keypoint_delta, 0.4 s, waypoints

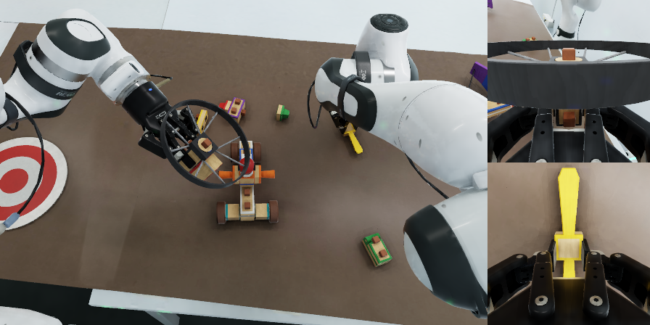R 269 838 580, 0 100 1, 96 0 27, 31. L -99 640 374, 67 41 -63, -51 -37 -78, 32. Camera 859, -1 87 49, 100 1 0

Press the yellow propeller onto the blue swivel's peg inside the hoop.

R497427485502497507442501495 L500500500515512525483488476
